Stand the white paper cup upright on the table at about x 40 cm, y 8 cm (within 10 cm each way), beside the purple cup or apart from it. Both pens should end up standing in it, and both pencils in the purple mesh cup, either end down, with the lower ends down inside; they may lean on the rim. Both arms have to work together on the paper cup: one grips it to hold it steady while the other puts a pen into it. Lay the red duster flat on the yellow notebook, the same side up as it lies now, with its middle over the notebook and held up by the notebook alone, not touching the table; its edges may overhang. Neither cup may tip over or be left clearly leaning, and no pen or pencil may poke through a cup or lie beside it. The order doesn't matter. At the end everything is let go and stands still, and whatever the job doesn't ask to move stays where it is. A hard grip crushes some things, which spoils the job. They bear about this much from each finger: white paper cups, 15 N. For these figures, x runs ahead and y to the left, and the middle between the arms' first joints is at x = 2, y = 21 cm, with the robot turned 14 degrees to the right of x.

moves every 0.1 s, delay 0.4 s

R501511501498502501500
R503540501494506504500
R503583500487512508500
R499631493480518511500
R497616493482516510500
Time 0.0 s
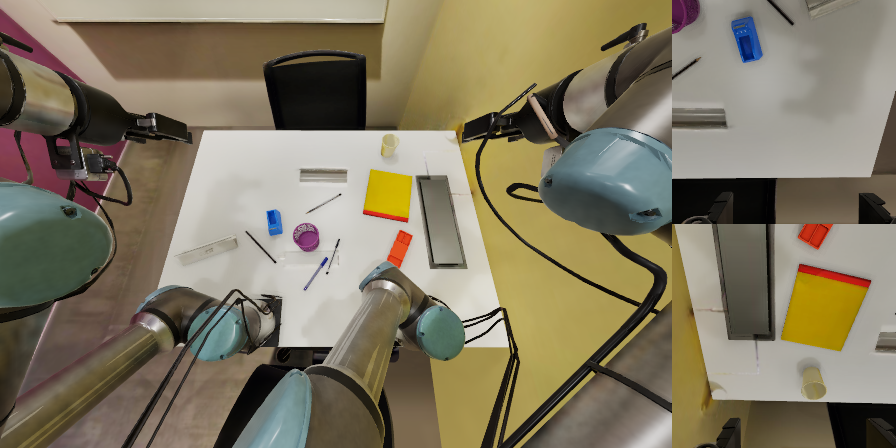C569 R574584329500587550400501498088 L416583328501586551400500502088

R489644480477520510500
R489608482482515507500
R481633467478519506500
R483601472483515504500
R475621455479518503500
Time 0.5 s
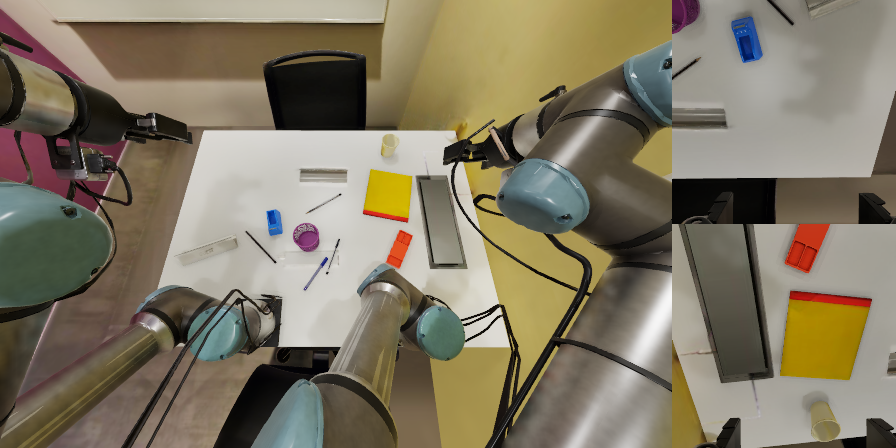C569 R575612328498593536401493513088 L416583328501586551400500502088

R470627441477520501500
R475602449482516500500
R474596443482515498500
R479573452486512498500
R485550464490508498500
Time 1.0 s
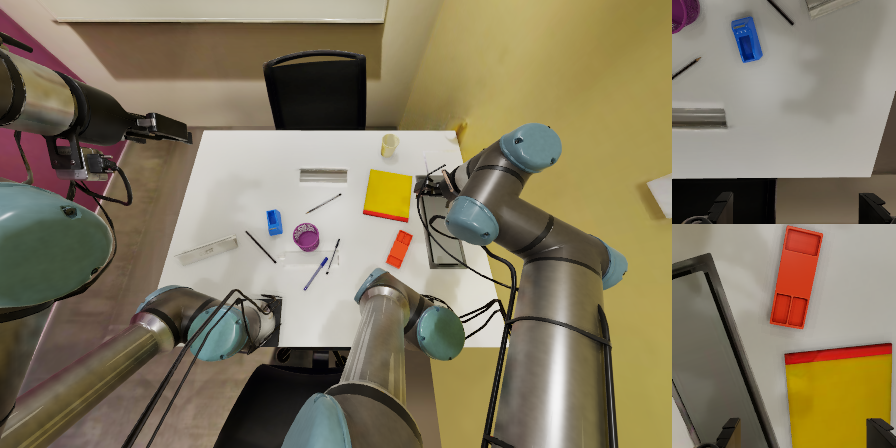C569 R569648318497599517406492532088 L416583328501586551400500502088

R490531477494505499500
R495517487497503499500
R497508493
R499504497
R499502498
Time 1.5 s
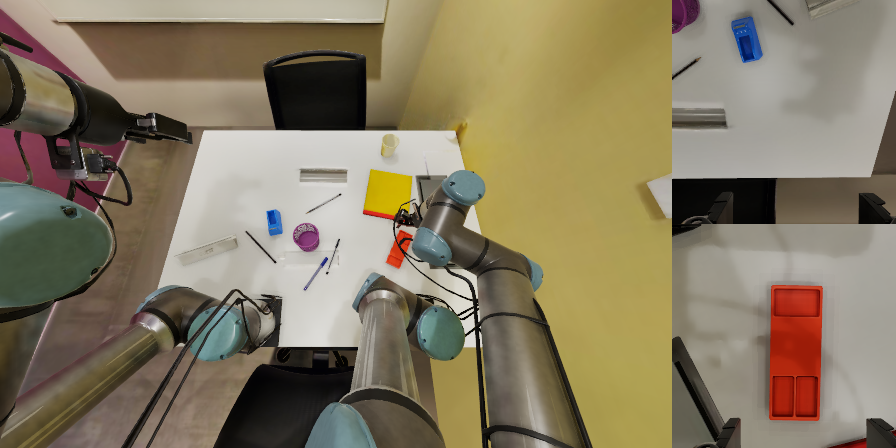C569 R563672304500600501411499545088 L416583328501586551400500502088

hold
hold
hold
hold
hold
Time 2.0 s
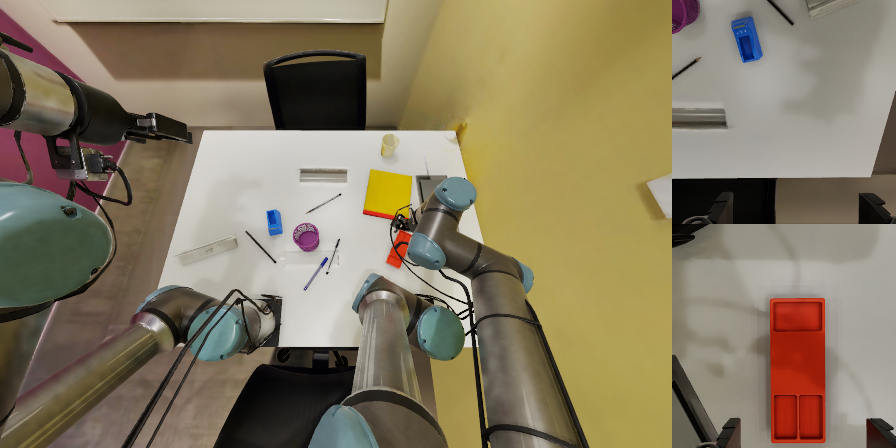C569 R562674302500600500411500546088 L416583328501586551400500502088

R500506501500499500490
R500512500500500500490
R500513500500500500490
R500517499
R500519499
R500516499
R500518499
R500519499
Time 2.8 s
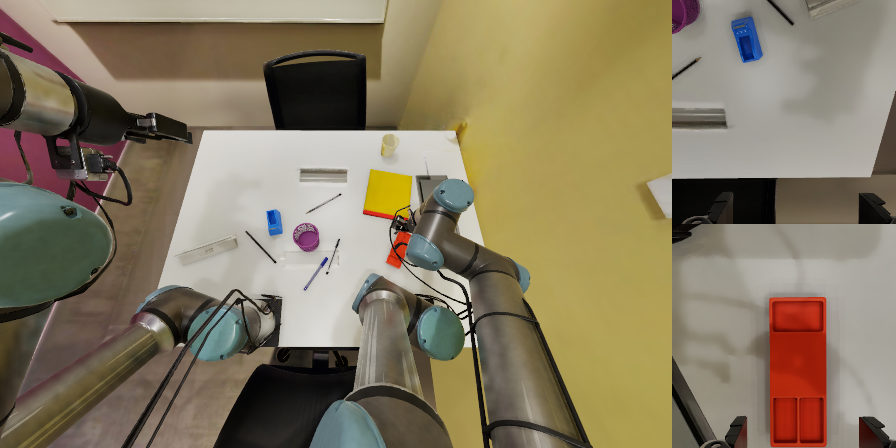C569 R562676302500600500411500546079 L416583328501586551400500502088

R500517499
R500518499
R500518499
R500517499
R500517499
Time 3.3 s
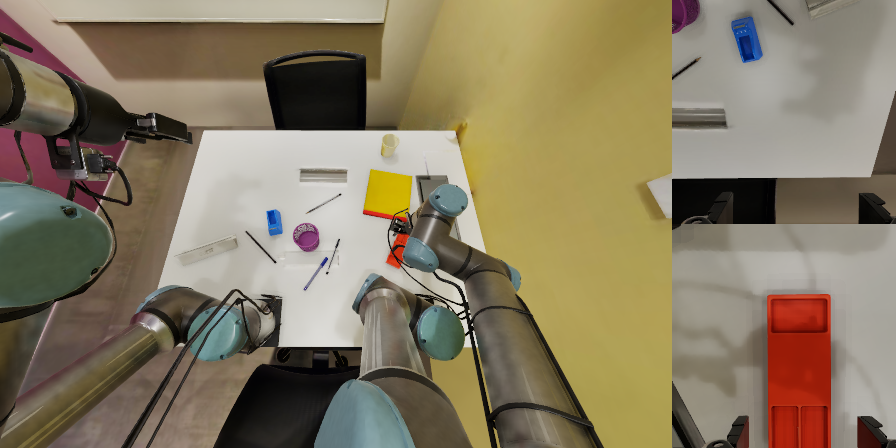C569 R562682302501600500411500546078 L416583328501586551400500502088

R500516500
R500515500
R500514500
R500510499500500501460
R500507499500500501460
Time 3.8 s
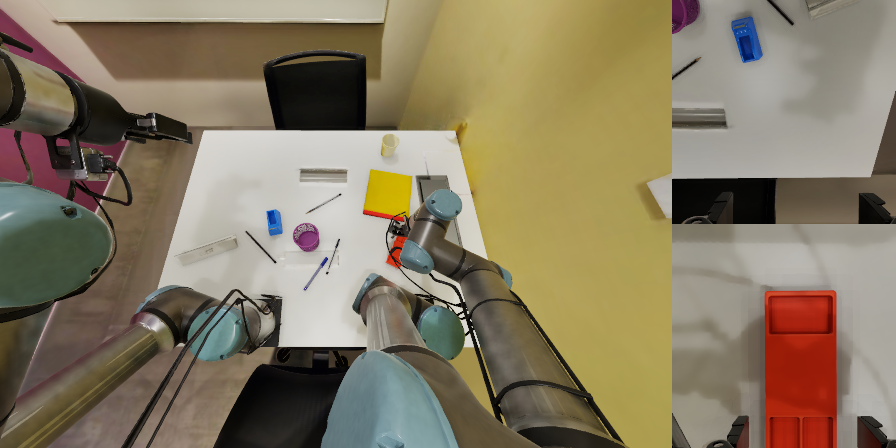C569 R562687302501600500411500546078 L416583328501586551400500502088

R500504499500500500460
R500502500
R500501500500500500460
R500501500500500500460
R499495499499500500460
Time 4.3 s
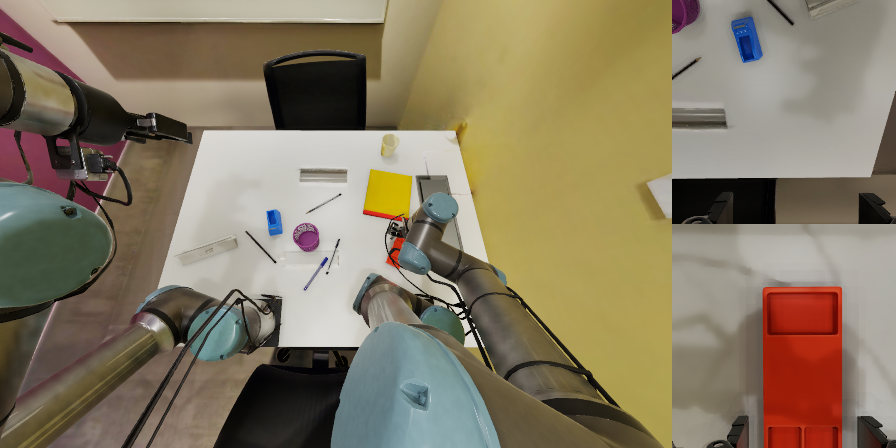C569 R562690302500600500411500546064 L416583328501586551400500502088

R499489499499500500460
R499488499
R500483501
R501481501
R501484501
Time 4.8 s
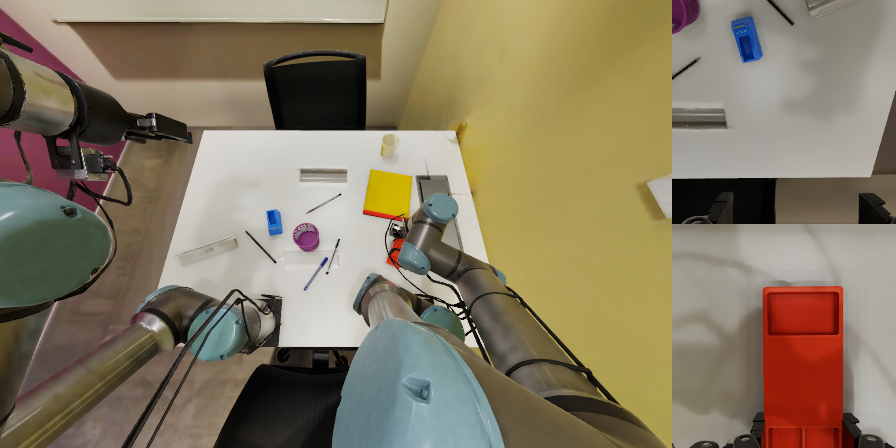C569 R561690302500600500411500546054 L416583328501586551400500502088

R501488501
R501492501
R501496501
R500497501
hold
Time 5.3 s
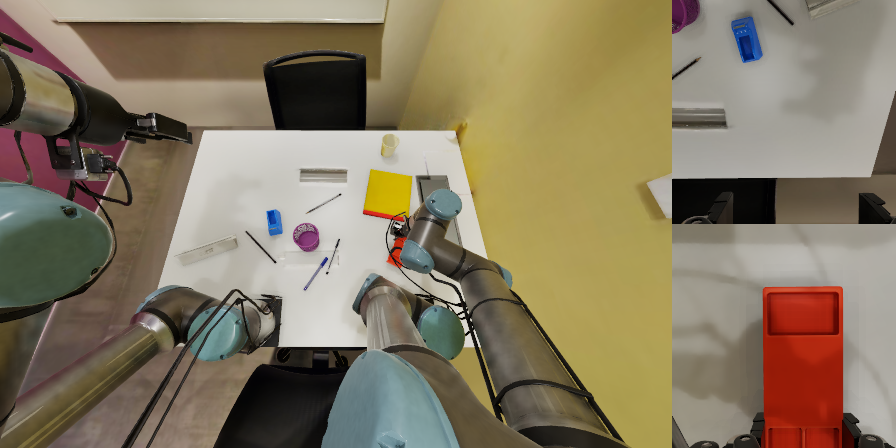C569 R561685302500600500411500546054 L416583328501586551400500502088

hold
hold
hold
R501499506500499500490
R503493522500497500490
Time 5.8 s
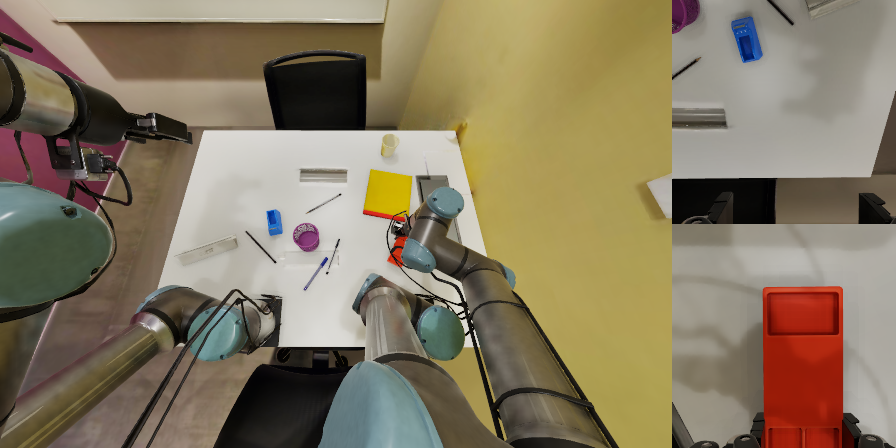C569 R562684302500600500411500546054 L416583328501586551400500502088

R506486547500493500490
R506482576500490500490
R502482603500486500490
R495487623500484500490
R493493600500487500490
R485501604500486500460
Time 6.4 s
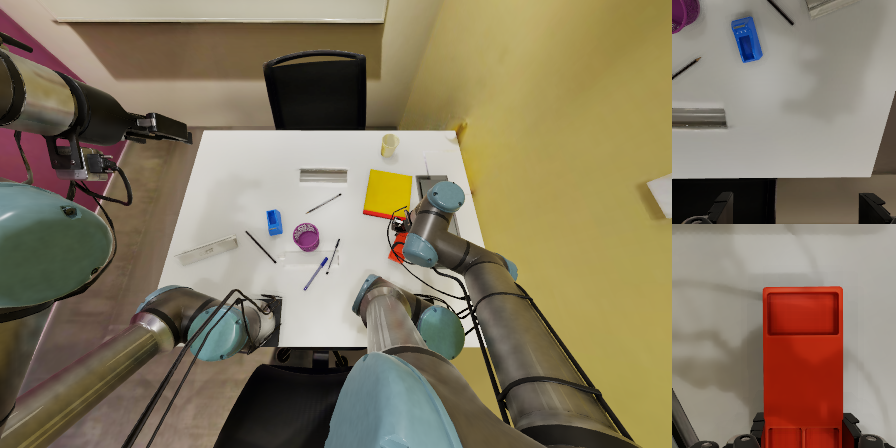C569 R563681309500600500410500543054 L416583328501586551400500502088

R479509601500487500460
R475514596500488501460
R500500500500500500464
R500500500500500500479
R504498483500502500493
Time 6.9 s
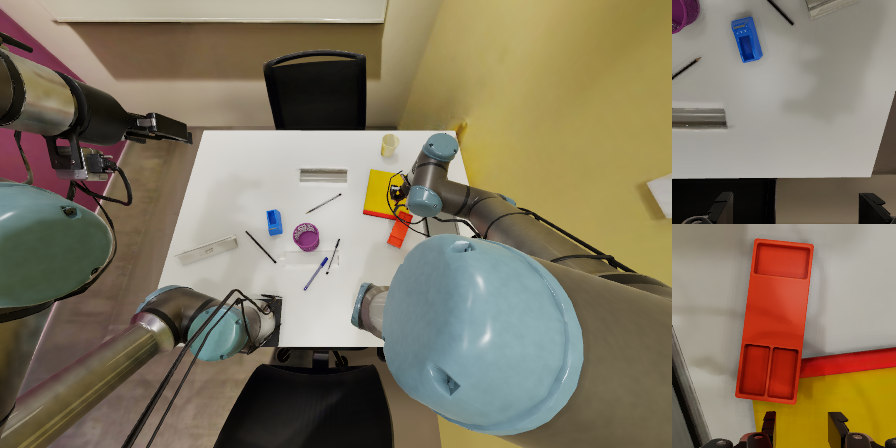C569 R561678341500600500404501529036 L416583328501586551400500502088

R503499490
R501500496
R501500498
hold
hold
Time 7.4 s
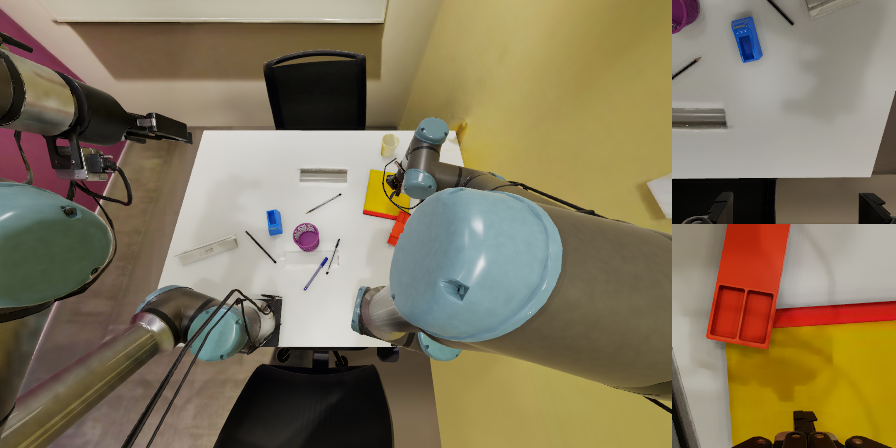C569 R560679348500600500404500526000 L416583328501586551400500502088

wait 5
R500499495500501500540
R501498489501502500540
R501497483501503500540
R501497479501503500540
R501496478501504500540
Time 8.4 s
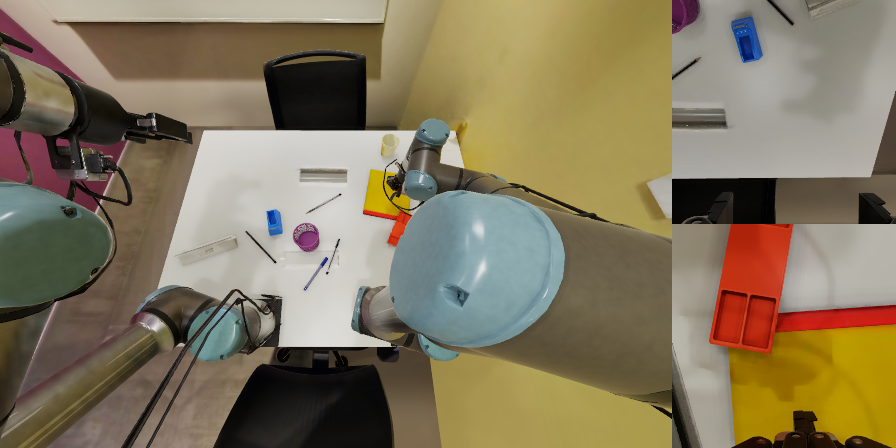C569 R560679347500600500404500527000 L416583328501586551400500502088

R501496479501503500540
R501496479501504499538
R501496478502504499538
R501496477502504499528
R502496476502504499513
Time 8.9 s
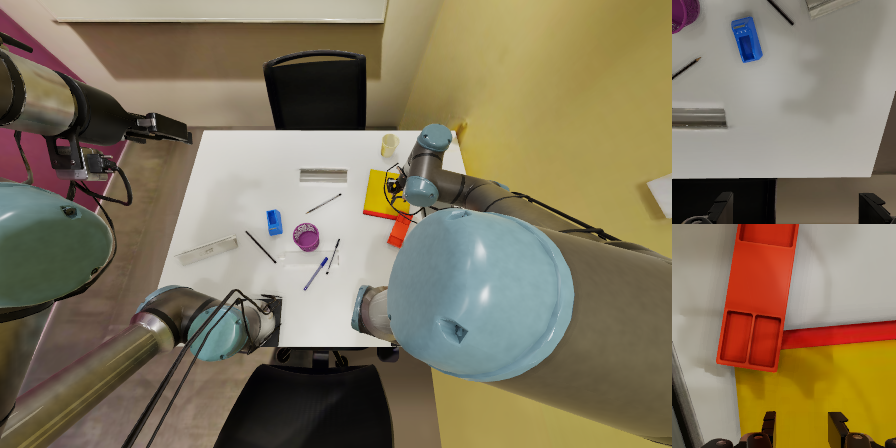C569 R560678342501600501404500530040 L416583328501586551400500502088

R501496476501504500500
R501497478501503500500
R501497478501503500500
R501497478501503500500
R501496478501504500500
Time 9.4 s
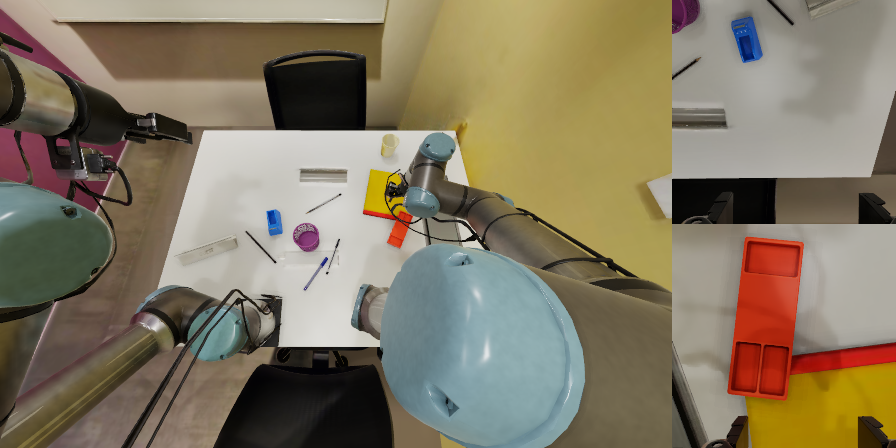C569 R561676335502600502406501533078 L416583328501586551400500502088

R501496478501504500500
R501496479501504500500
R501497480501503500500
R500497483
R500498484501502500500
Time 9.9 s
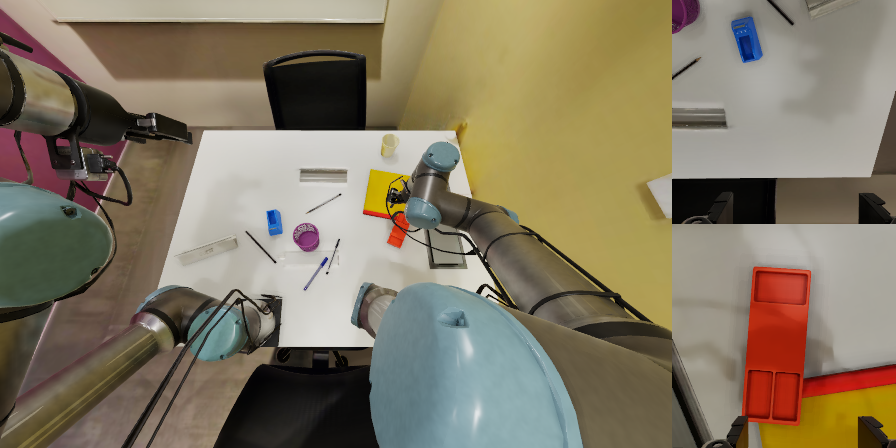C569 R561675329502600503407501536078 L416583328501586551400500502088

R500498486
R500498487501502500500
R500498488
R500498489501502500500
R500499490
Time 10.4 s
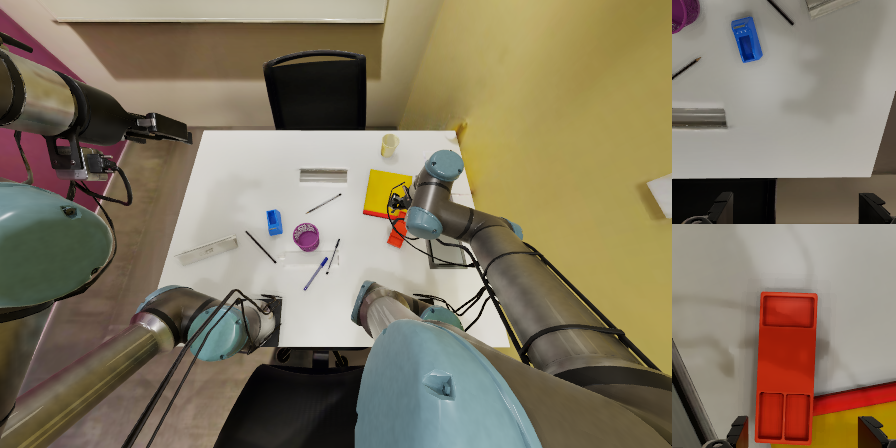C569 R561674323502600504408500539078 L416583328501586551400500502088

R500499491
R500499492500502500500
R500499493
R500499493
R500499494
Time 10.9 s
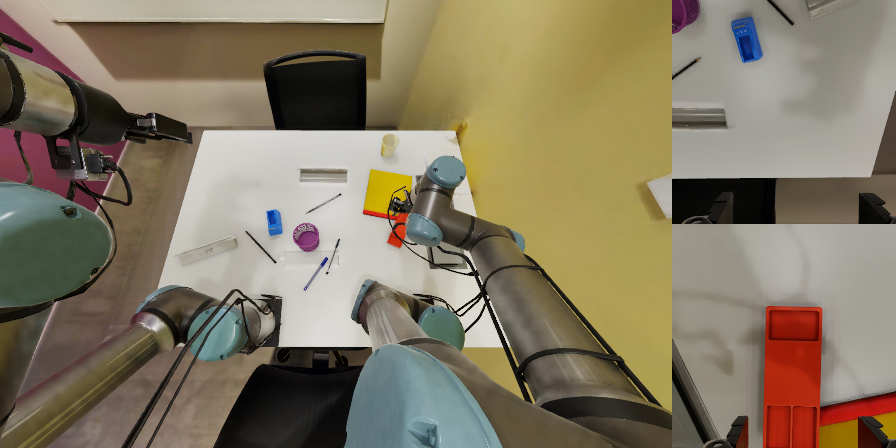C569 R562674319503600505409500541078 L416583328501586551400500502088

R500499494
R500499495
R500500495500501500500
R500500496
R500500496
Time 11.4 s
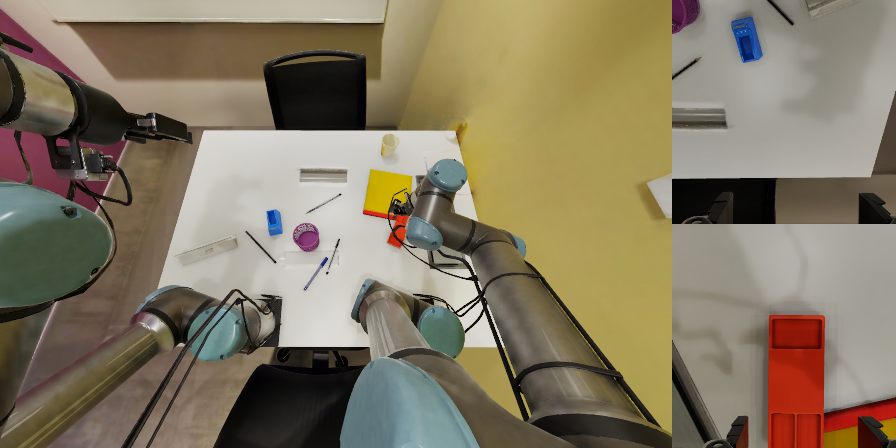C569 R562673317503600505409500542078 L416583328501586551400500502088

R500500496
R500499496501501500500
R500499496
R500499496
R500500496
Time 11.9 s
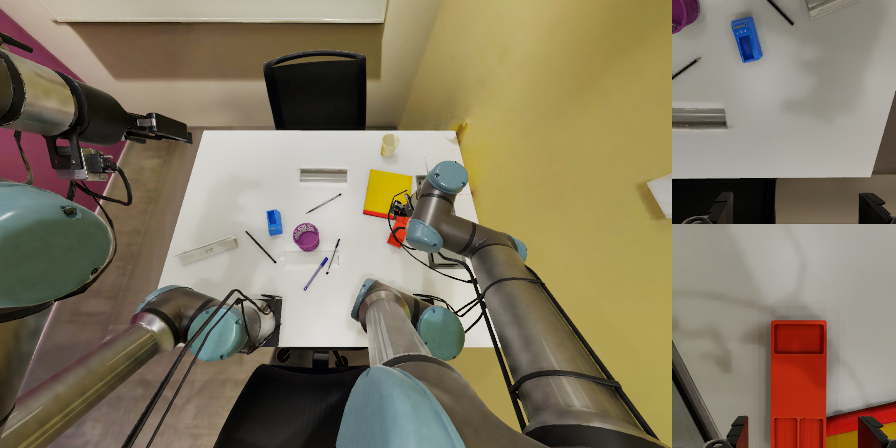C569 R562673316503600505409500542078 L416583328501586551400500502088

R500500496
R500500497
R500500498
hold
hold
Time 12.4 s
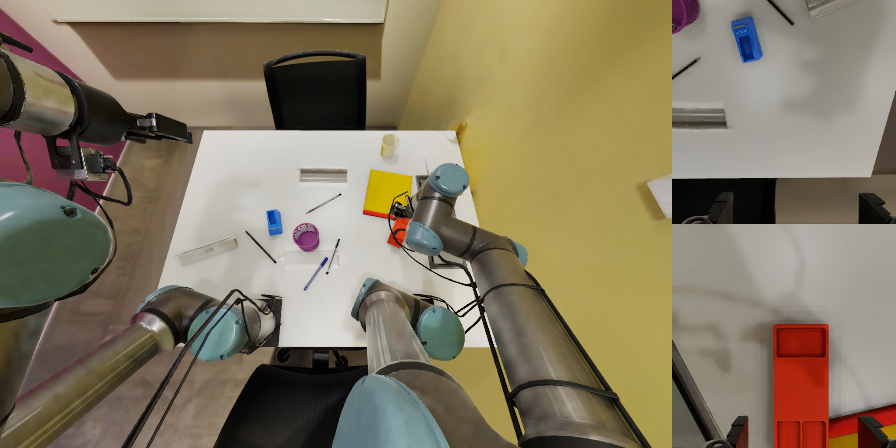C569 R562673315503600506410500543078 L416583328501586551400500502088

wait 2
R499506500
R499512499
R499513500
R499516500
R499519500
R499516500
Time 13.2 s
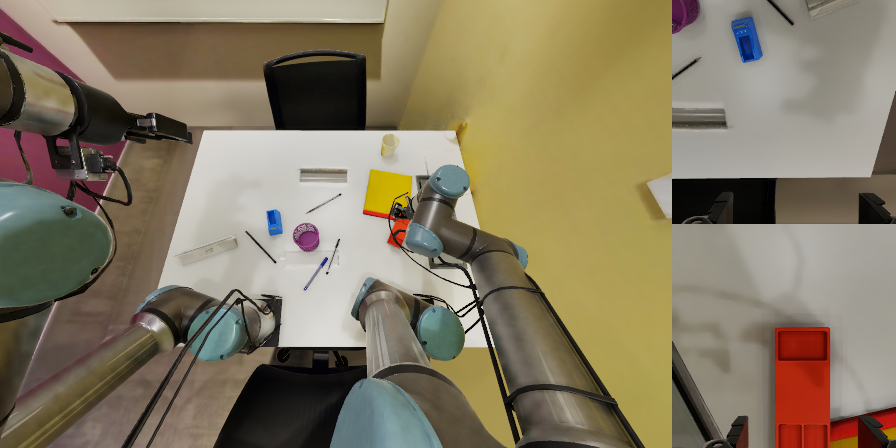C569 R562674314503600506410500543078 L416583328501586551400500502088

R499518499
R499519499
R499516499
R499517500
R499518500
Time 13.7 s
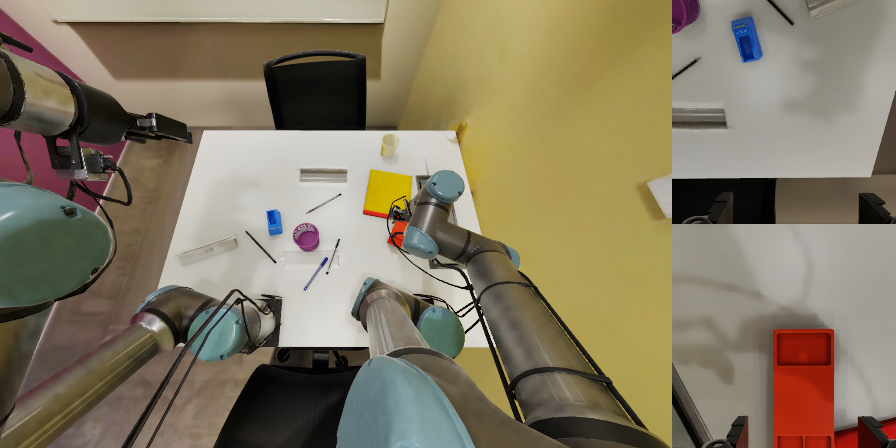C569 R562679314503600506410500543078 L416583328501586551400500502088

R499517500
R499517500
R499516500
R499515500
R500513501
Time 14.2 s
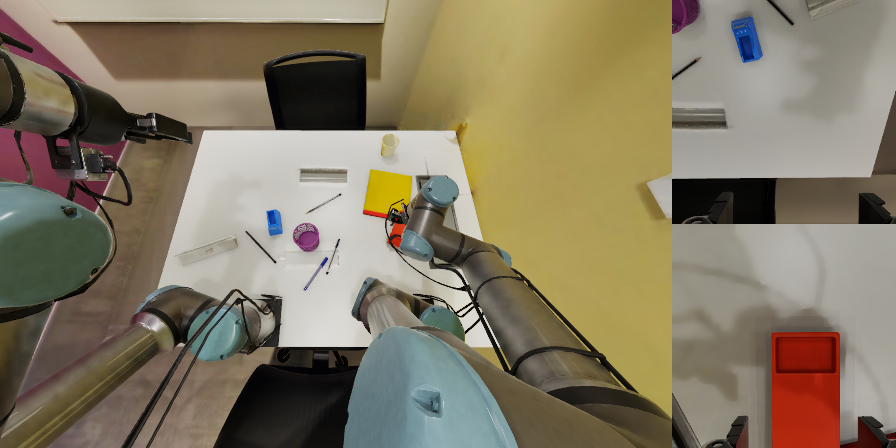C569 R561684314503600506410500543078 L416583328501586551400500502088

R500510500500501500460
R500506500500501500460
R500504500500500500460
hold
R500501501500500500460
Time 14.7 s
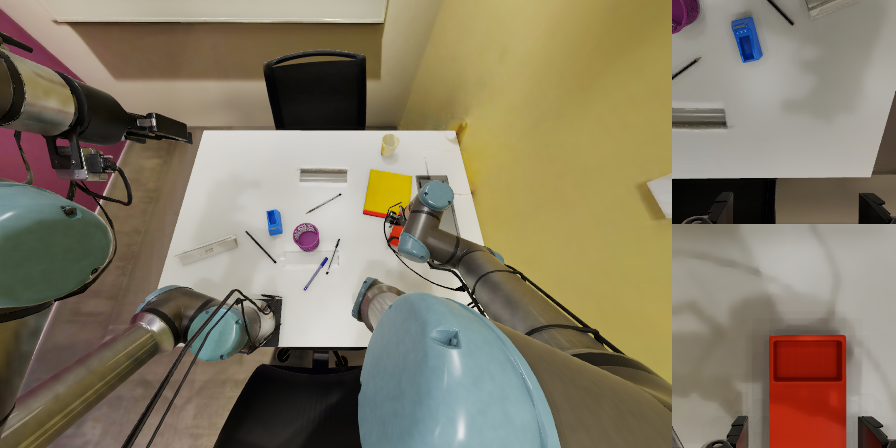C569 R561688314503600506410500543078 L416583328501586551400500502088

R500501500500500500460
R499494500500500500460
R499488500500500500460
R499488500
R500483502
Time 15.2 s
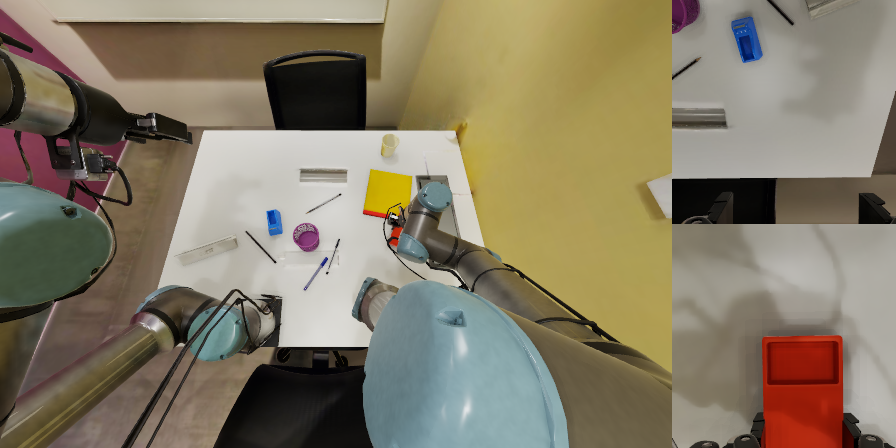C569 R561689314503600506410500544053 L416583328501586551400500502088

R500481502
R500483502
R500487501
R500492501
R500495501
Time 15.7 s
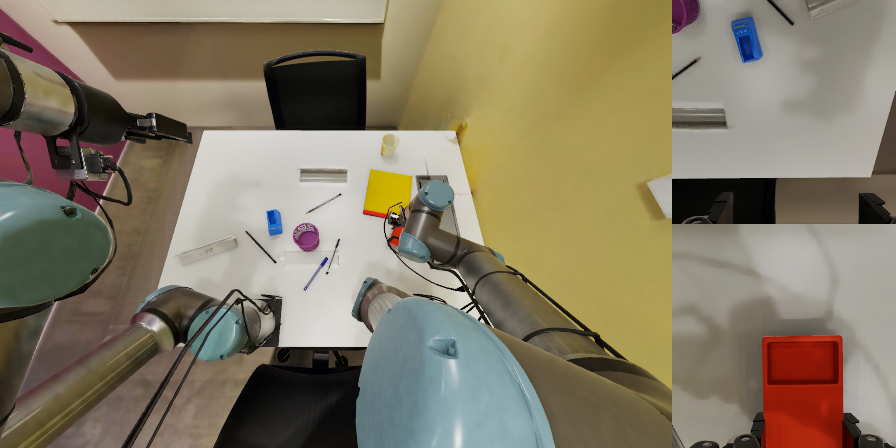C569 R561686313503600506410500544053 L416583328501586551400500502088

R500497501
R500498501
hold
hold
R500498509499499500490
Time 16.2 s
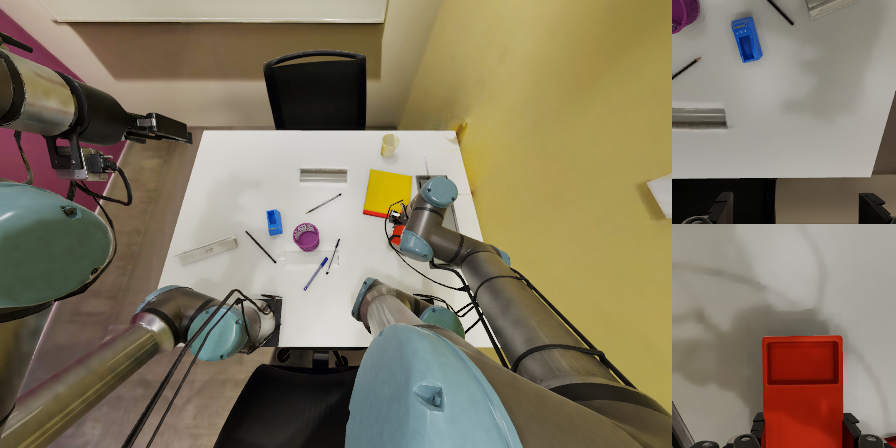C569 R561683313503600506410500544053 L416583328501586551400500502088

R500494531498495500490
R496491562497489501490
R490491591496484501490
R481496611495480501490
R475503613495480501490
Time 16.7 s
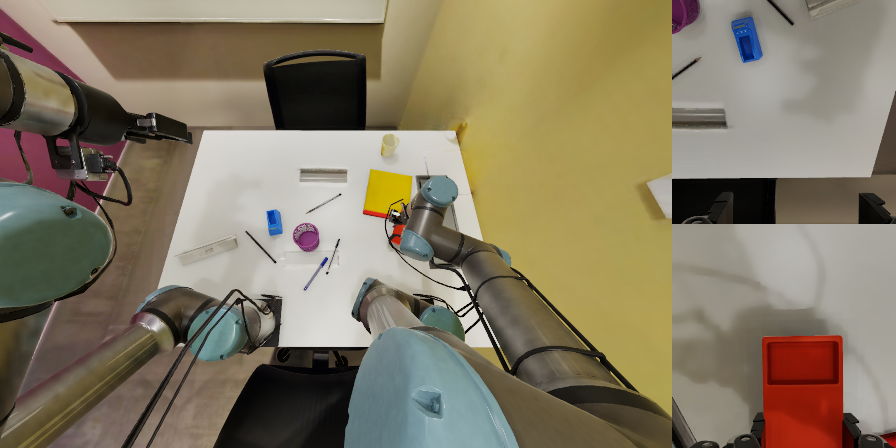C569 R561682315503600506410500543053 L416583328501586551400500502088

R474507595495483501490
R480508566496488501490
R486507540498493501490
R493505520499496500490
R496504509
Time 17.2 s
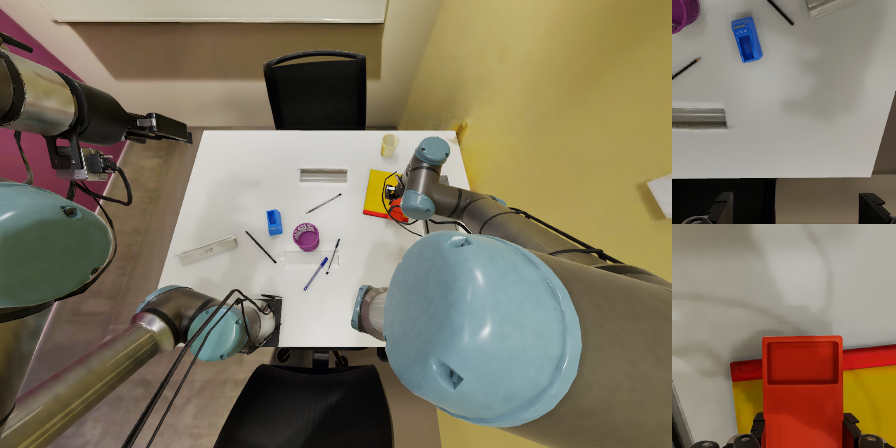C569 R557680344501600502404500527053 L416583328501586551400500502088

R498503504
R499502502
hold
hold
hold
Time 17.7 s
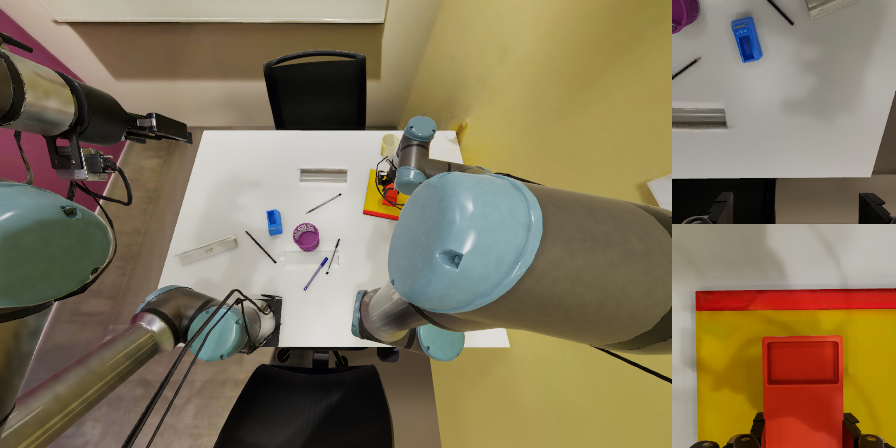C569 R554682353500600500402500521053 L416583328501586551400500502088

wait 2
R500505498
R500510498
R500515497
R499518497
R500516498
R500514498
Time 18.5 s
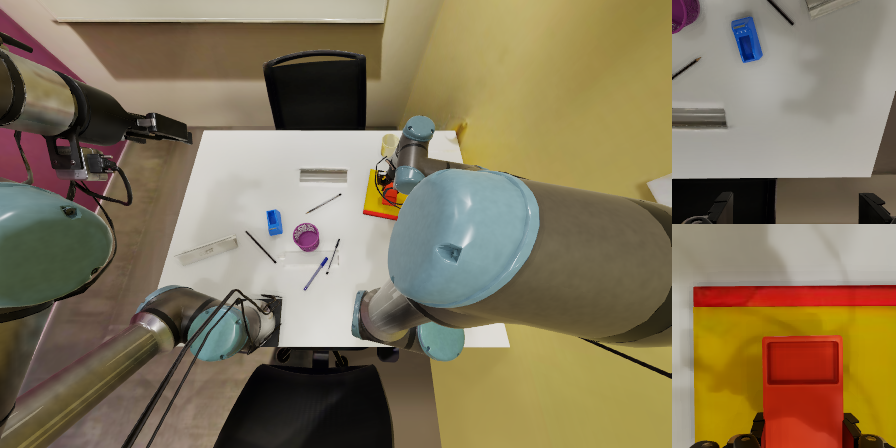C569 R554682354501600501402500520053 L416583328501586551400500502088

R500511499
R500510499
R500507499499501501525
R500505499499501501525
R500503499499501501525
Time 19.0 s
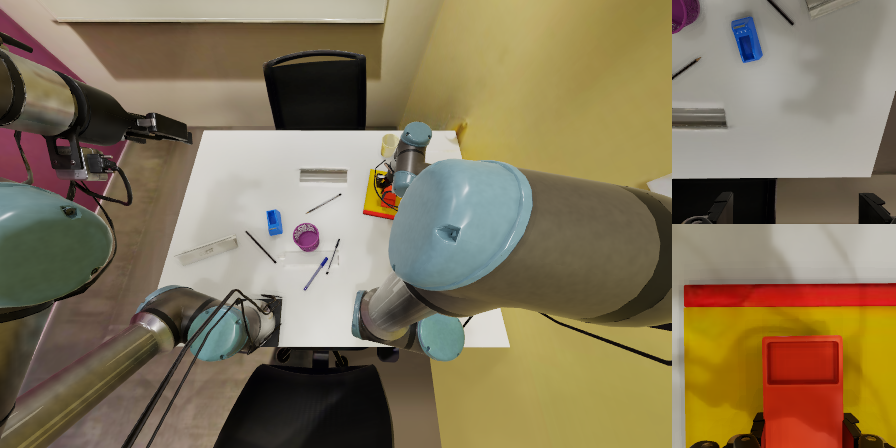C569 R554687353501600501402500520053 L416583328501586551400500502088

R500501499500500500525
R500495500500500500522
R500488500500500500505
R500486500
R500481501
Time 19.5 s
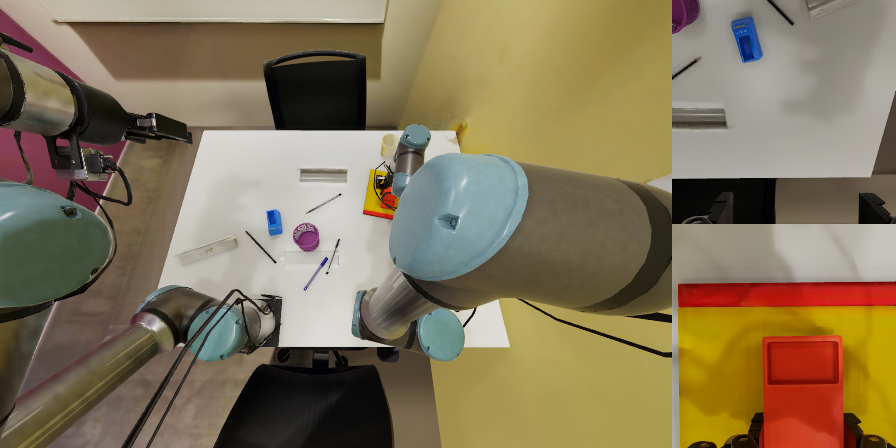C569 R554689353500600500402500521073 L416583328501586551400500502088

R500479501
R500481501
R500479501
R500478500
R500481500
